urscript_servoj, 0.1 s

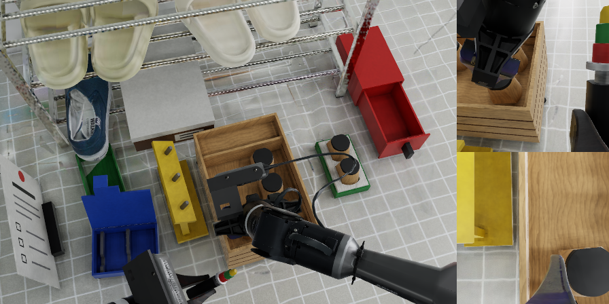R joints 53 99 -80 -24 59 59, 300 -21 162, 47 2 -88, 6 -100 1, 54. L joints -16 55 -39 -61 58 94, 174 84 231, 25 -82 -52, -97 -20 -15, 16. Camera 19 79 997, 43 -10 -90, -22 -98 0
servoj([0.9214, 1.7232, -1.3966, -0.4121, 1.0366, 1.0233]) # right
rq_move(118) # right
servoj([-0.2817, 0.9530, -0.6749, -1.0693, 1.0095, 1.6461]) # left
rq_move(214) # left

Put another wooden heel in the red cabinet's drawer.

servoj([0.9096, 1.7185, -1.3423, -0.4073, 0.9686, 0.9877]) # right
rq_move(255) # left
